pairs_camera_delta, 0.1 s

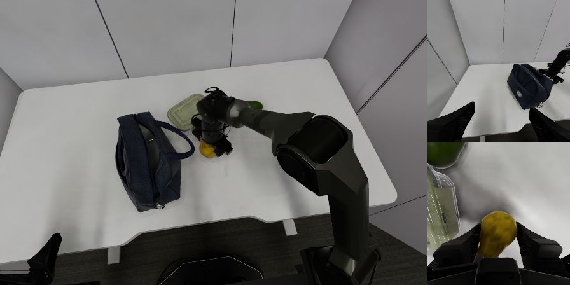R -8 11 741, -4 44 90, 73 63 -27, 63. L -327 165 407, -1 -52 86, 100 1 3, 100. Camera 688, 0 -48 -88

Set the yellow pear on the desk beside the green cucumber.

R: position x=+2 y=-11 z=-20 rotation rx=+0.1 ry=+0.0 rz=+0.0 grip=-4 | L: position x=+0 y=+0 z=+0
